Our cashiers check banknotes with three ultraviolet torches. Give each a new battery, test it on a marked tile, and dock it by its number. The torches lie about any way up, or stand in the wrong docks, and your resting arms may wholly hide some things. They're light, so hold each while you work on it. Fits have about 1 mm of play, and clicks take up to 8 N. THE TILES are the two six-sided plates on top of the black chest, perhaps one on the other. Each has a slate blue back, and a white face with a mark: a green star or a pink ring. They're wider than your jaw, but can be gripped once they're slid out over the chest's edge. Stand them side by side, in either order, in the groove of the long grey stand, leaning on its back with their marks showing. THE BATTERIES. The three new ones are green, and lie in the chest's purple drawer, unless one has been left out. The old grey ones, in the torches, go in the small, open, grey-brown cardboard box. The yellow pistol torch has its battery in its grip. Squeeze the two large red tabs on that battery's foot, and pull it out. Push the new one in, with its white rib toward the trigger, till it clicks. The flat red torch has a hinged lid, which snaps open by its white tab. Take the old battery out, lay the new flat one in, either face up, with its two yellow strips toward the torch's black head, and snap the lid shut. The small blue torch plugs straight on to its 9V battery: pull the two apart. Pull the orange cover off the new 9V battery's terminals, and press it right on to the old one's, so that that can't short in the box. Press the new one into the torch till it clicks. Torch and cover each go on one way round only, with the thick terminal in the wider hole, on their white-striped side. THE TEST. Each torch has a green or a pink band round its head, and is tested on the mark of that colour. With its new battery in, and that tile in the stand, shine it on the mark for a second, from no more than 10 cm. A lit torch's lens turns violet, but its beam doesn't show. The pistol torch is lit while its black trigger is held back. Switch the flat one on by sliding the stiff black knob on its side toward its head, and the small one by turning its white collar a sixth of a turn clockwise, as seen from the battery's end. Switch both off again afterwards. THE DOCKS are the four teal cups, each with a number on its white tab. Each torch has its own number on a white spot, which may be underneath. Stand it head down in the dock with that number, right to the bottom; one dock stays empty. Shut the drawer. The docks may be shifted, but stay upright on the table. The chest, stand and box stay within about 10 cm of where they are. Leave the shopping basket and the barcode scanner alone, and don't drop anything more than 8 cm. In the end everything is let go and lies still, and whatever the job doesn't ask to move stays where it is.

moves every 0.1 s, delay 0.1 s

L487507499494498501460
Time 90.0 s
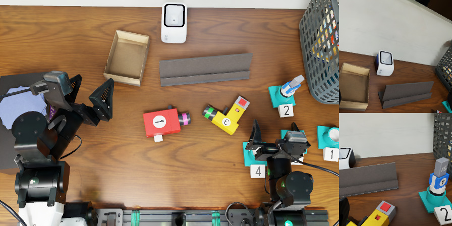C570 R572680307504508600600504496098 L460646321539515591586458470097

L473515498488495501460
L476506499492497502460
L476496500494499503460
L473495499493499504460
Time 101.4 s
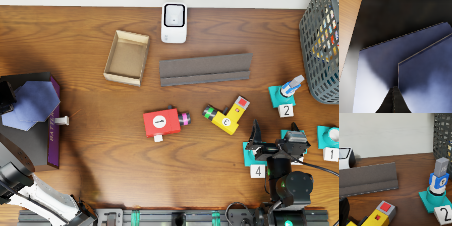C570 R572680307504508600600504496098 L388697321502599512588493547000

L502501502
L501502501
hold
hold
hold
L501502500
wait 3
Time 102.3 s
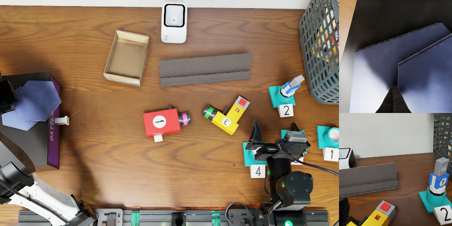C570 R572680307504508600600504496098 L389697322502599512588492546000

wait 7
L500490499500501502500
L501478498500503503500
L505474499501507510500
L508474502503512517500
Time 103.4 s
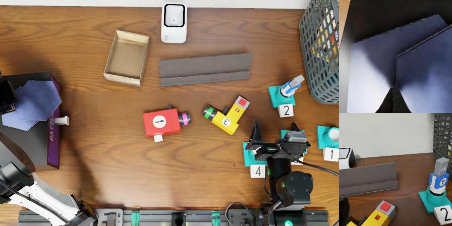C570 R572680307504508600600504496098 L390696321504599510588491546000

L514476498503515522500
L514480493502516524500
L512485490500515524500
L510487489499514524500
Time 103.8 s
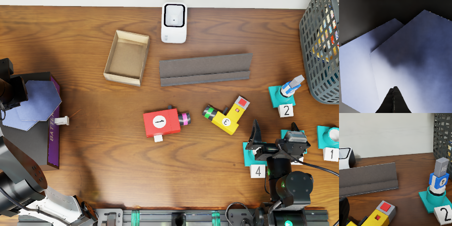C570 R572680307504508600600504496098 L396690324491598516594503534000

L510488489499514525540
L510488489499514526540
L509488489499514526538
L508490489499513526517
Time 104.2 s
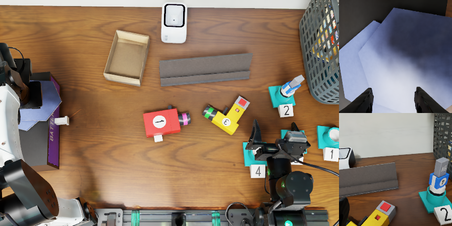C570 R572680307504508600600504496098 L403688324472593522596525516043

L507491489499513526508
L508492489499513526500
L508493489499513526500
L508495489499512526500
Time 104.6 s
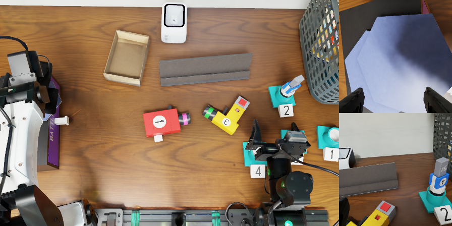C570 R572680307504508600600504496098 L410687323457585531589545501055

L507496489499512526500
L507497489499512526500
L507498489499511527500
L507499489499511527500
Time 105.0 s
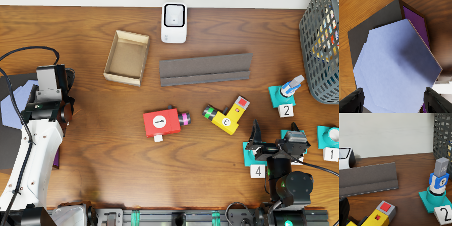C570 R572680307504508600600504496098 L416687324446573542577563488055

L506501488499511527500
L506501488499511527500
L506501487499510525500
L504500488498508523500
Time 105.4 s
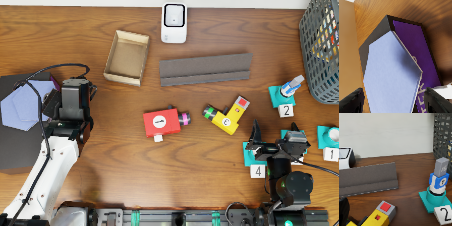C570 R572680307504508600600504496098 L422690324439559554558579480055

L501499488498505520500
L497497489498502516500
L496497489499501514500
L497497491501502513500
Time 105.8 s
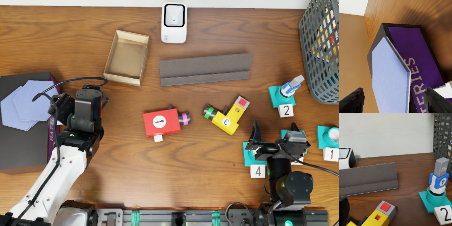C570 R572680307504508600600504496098 L425691323436550559543586474055

L500498491501503513500
L500500490499503514500
L500500490499502513500
L496499490499500510500
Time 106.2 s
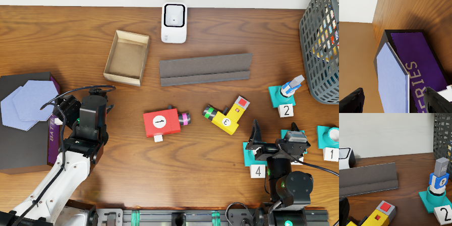C570 R572680307504508600600504496098 L427691323436543564534590473055

L494498490499498507500
L493497491500497506500
L494497492501497505500
L494498492501497504500
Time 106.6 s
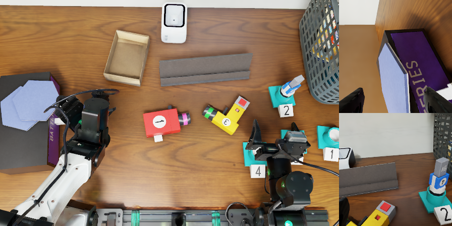C570 R572680307504508600600504496098 L428691323436541565529591472055

L494498492500497504500
L495497494501498503500
L497497496
L498499498
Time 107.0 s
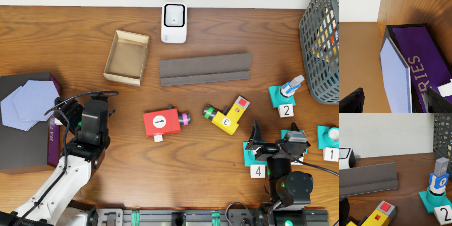C570 R572680307504508600600504496098 L427691321434539564527592472055

hold
hold
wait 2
L499506503504500504500
L498513505509499508500
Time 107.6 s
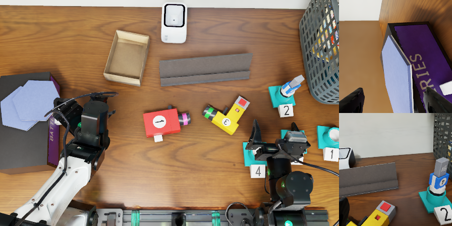C570 R572680307504508600600504496098 L426690321433536565527593476055

L494523504507498513500
L491530502502498517500
L488526503496498515500
L487524504490498512500
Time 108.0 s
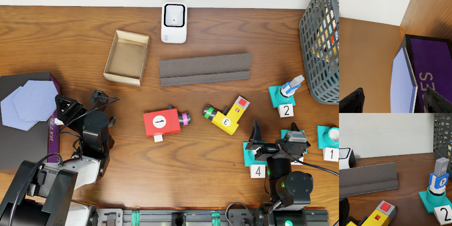C570 R572680307504508600600504496098 L426692325431516570521598498055

L486514506492499508500
L490508505495500504500
L494506508496501502500
L495505511
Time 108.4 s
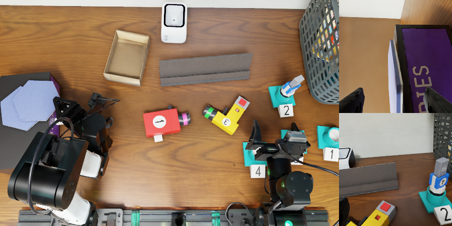C570 R572680307504508600600504496098 L422697325427514566510599491055

L495504513
L495502515
L496501516501503499500
L497501516501503499500
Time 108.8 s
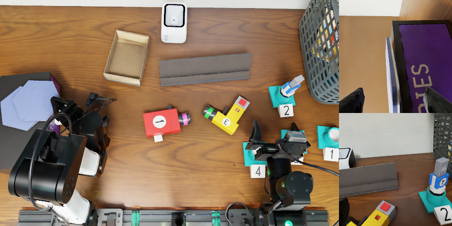C570 R572680307504508600600504496098 L419698326426514565510599490055

L499502514500503499500
L500501512501503499500
L501500511
L501501510
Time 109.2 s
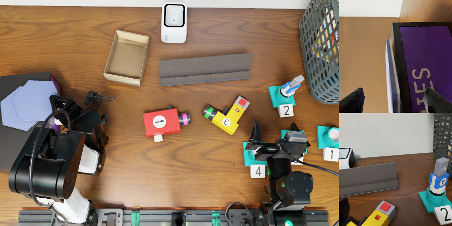C570 R572680307504508600600504496098 L418698327426514566510599490055

L501501510
L501501510
L501500507
L501500505
